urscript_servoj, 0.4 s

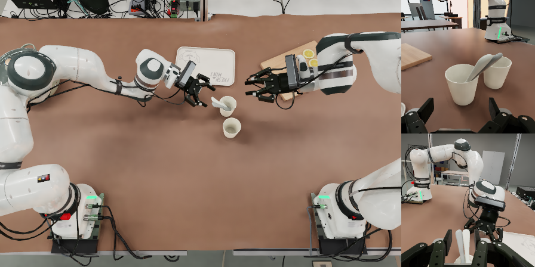R joints 38 3 -20 -145 99 111 -153, 397 -157 242, -1 97 -25, 100 3 8, 40. L joints 16 74 -59 -102 -20 146 115, 444 -23 78, -39 -84 -37, -91 42 0, 89. Camera -86 17 1037, 35 1 -94, 0 -100 -1
servoj([0.6717, 0.0508, -0.3488, -2.5368, 1.7233, 1.9446, -2.6677]) # right
rq_move(141) # right
servoj([0.2779, 1.2891, -1.0374, -1.7755, -0.3437, 2.5511, 2.0086]) # left
rq_move(2) # left

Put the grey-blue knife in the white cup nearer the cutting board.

servoj([0.6713, 0.0613, -0.3490, -2.5280, 1.7234, 1.9403, -2.6696]) # right
servoj([0.2698, 1.2903, -1.0358, -1.7675, -0.3417, 2.5516, 2.0063]) # left
rq_move(0) # left
